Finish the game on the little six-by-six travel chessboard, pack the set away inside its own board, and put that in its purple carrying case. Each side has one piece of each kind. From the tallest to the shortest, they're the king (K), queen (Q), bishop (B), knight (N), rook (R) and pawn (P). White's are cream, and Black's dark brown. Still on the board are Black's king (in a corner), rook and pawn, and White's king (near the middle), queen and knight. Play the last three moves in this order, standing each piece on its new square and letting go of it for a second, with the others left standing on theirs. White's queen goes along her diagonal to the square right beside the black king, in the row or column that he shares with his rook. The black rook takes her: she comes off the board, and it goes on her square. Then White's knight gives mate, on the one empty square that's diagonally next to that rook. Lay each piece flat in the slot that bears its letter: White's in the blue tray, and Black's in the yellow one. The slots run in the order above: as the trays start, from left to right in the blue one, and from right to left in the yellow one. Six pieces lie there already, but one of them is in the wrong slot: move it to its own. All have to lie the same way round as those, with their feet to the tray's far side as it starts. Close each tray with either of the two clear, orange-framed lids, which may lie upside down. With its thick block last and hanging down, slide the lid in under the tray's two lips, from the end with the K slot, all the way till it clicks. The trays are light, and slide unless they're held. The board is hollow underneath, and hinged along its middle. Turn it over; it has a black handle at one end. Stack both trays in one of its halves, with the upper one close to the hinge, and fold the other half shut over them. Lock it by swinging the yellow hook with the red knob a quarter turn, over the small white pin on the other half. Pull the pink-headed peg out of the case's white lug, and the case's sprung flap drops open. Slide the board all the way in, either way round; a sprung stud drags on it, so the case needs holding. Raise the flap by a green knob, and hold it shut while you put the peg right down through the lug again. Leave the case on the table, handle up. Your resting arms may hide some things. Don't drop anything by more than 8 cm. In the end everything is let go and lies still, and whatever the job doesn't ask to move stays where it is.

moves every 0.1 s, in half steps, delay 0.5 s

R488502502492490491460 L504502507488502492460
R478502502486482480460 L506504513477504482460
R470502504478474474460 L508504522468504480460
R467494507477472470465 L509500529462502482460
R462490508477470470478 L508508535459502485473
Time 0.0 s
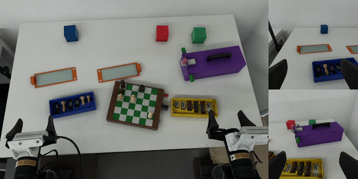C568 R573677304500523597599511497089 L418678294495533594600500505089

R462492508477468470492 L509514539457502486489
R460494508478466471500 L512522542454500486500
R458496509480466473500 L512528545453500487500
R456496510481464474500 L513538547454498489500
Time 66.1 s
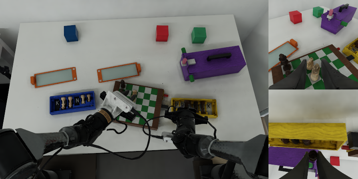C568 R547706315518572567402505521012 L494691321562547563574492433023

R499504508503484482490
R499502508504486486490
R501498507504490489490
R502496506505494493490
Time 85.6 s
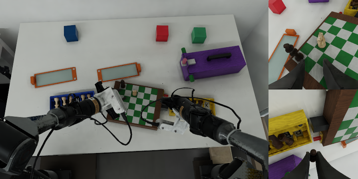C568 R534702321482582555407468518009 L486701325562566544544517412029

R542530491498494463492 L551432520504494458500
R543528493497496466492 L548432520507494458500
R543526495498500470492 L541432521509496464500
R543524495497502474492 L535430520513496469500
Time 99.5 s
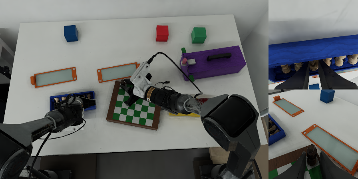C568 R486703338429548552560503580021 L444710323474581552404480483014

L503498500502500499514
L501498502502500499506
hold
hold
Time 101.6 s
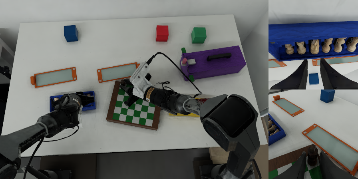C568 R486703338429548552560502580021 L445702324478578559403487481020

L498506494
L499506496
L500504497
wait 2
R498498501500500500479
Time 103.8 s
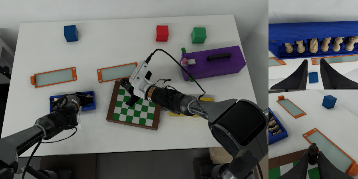C568 R486697337429548552554489584015 L444701324478578559403487481020

R567508493523486455490
R572510492523486455490
R579510492521486454490
R583512491522486451490
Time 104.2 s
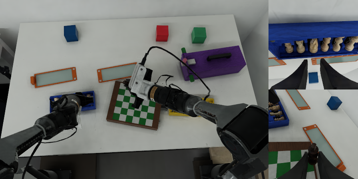C568 R490695335432553551538466586015 L444702324478578559403487481020

R588514490520488449490
R592516489520488449490
R596518490517490449490
R599520491519492448490
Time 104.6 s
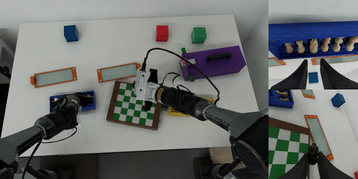C568 R498695334438559551522450584015 L444702324478578559403487481020

R584520495515494456490
R571520501512498467490
R562522503505506465490
R559522503501512460490
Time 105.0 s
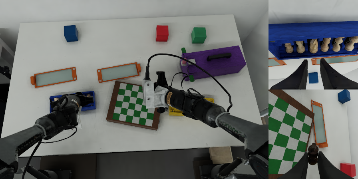C568 R510694330446565554498436576015 L444702324478578559403487481020

R559522503501510460490
R558520501500502466490
R574520495502496465490
R592524489504494461490
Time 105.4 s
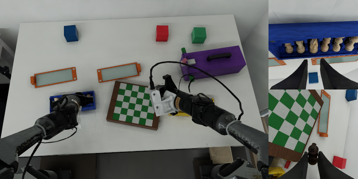C568 R518693328453568556481430569015 L444702324478578559403487481020

R604530484504492452490
R604532481502492446490
R600532479502490443490
R600532479501490439490
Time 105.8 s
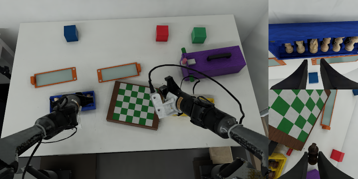C568 R523694328462571559473430566015 L444702324478578559403487481020

R601534481498490439490
R602534482497492437490
R600534482496490436490
R597534482495490434490
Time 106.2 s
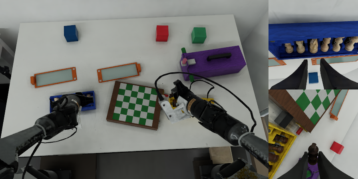C568 R536694326471573562455433558015 L444702324478578559403487481020

R594534484492488434490
R594532484491488432490
R589532485489488434490
R589532485488488432490
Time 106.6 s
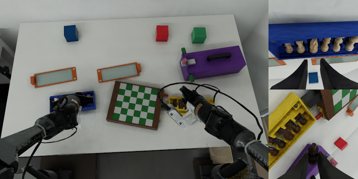C568 R545696323482576563437442552015 L444702324478578559403487481020

R584532485485486432490
R579534486484484430490
R571528488487490443490
R566528489487490443490
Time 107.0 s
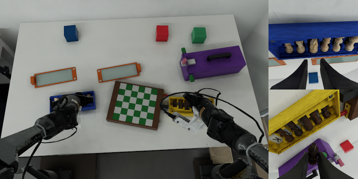C568 R555698321495578562418461543015 L444702324478578559403487481020

R565526490485488442490
R565524490485492445490
R566522492487490443490
R566520492487488441490
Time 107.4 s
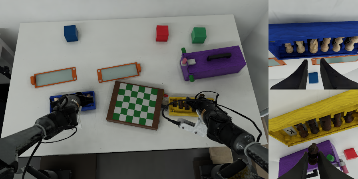C568 R560701320505580560408481534015 L444702324478578559403487481020

R565518493487490443490
R565518493487486441490
R563518494486482436490
R560512497490488444490
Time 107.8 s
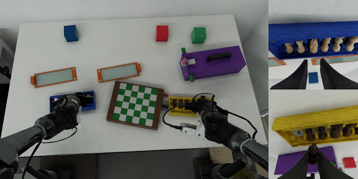C568 R562704319510581558404493526015 L444702324478578559403487481020

R561506498494496453490
R560500500498502460490
R560496500499504462490
R562496500499506464490
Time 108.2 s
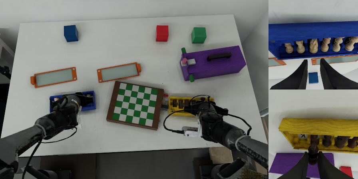C568 R563706318515582555402507517015 L444702324478578559403487481020

R562496500499506464490
R555494501500506469490
R548492499502508475490
R540490498502508480490
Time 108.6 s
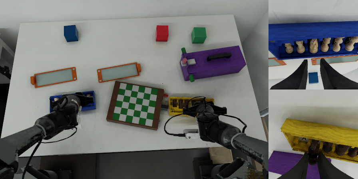C568 R564708318518582554402516508015 L444702324478578559403487481020

R530490498503508487490
R521492501502506490490
R513496500501504494490
R507498499
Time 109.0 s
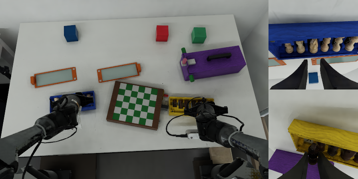C568 R567709318524581553403525506015 L444702324478578559403487481020

hold
hold
hold
R500506497497502500490
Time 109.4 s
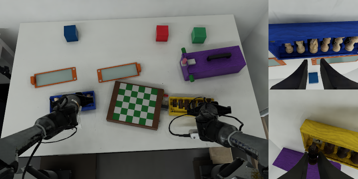C568 R571708317531579553405531509015 L444702324478578559403487481020

R500512497495502497490
R499516498492502496490
R497518503492502496490
R495516507493500495490
R495520507492500496490
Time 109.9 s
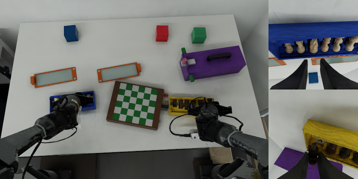C568 R571708317532579553406532509015 L444702324478578559403487481020

R497514505
R495512507496500501490
R495514507494500499490
R492516506
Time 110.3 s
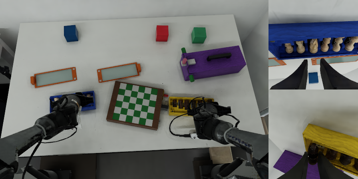C568 R572710317535580550407535509015 L444702324478578559403487481020

R495512504
R497506503
R495500504
R495500504
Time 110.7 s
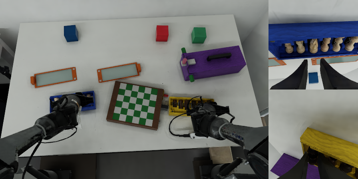C568 R573713317537581546408538508015 L444702324478578559403487481020

R495500504
R495500504
R497500503
hold
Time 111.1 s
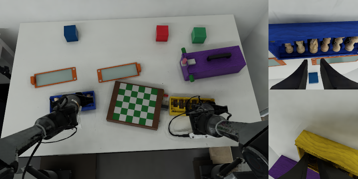C568 R572715317538581544408540506015 L444702324478578559403487481020

hold
R498500501500500500514
R498500501500500500506
hold
R494502499
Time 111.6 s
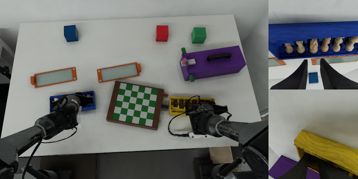C568 R572715317538581544408539507015 L444702324478578559403487481020

hold
hold
hold
R497484500505500503500
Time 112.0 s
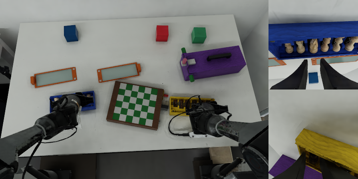C568 R573714318538581545408540507022 L444702324478578559403487481020

R497468500512500508500
R500446500517500512500
R505434496518500509500
R499444498513508515500
R496458501507518520500
R486472509505526527500
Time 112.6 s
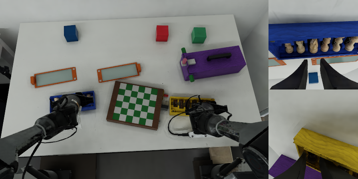C568 R572714318537581545408538507020 L444702324478578559403487481020

R482482515507528533500
R477488516507530536506
R471492519508530540506
R465492521507532543500
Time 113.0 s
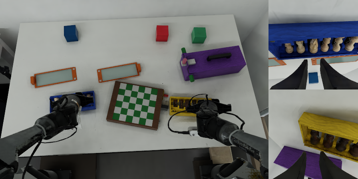C568 R570705319530580552405528512020 L444702324478578559403487481020

R462494524509532545500
R461496525507532546500
R459498526507530546500
R456496526507530546500
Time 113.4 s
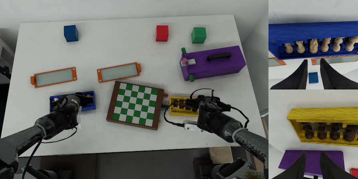C568 R567703321525583549405512528024 L444702324478578559403487481020

R455496527508530548500
R453494528510532549500
R452492530510532549500
R450490534508532550500
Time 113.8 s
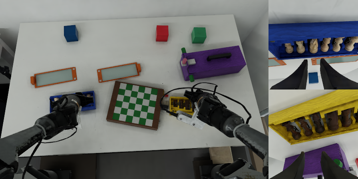C568 R563702323517586548410494543025 L444702324478578559403487481020

R449488535509532552500
R447486536509532552500
R445484538512532552500
R444482542512534552500
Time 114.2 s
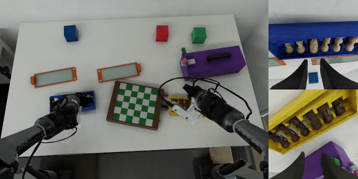C568 R558703326507588547424474559025 L444702324478578559403487481020

R443480545514536554500
R445476546514536554500
R443474547514538554500
R443470550516538554500
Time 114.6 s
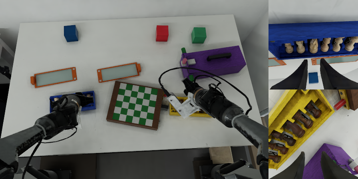C568 R552704328497588547442461572025 L444702324478578559403487481020

R444468552516538554500
R443466553515538552500
R441464554511540551500
R451462551512534542500
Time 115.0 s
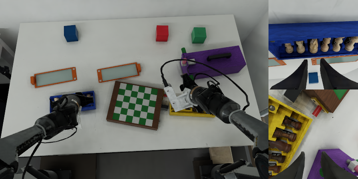C568 R546705331488587547465452580025 L444702324478578559403487481020

R460462546512530537500
R468462542523520530500
R471460543533514527500
R476460543532514526500
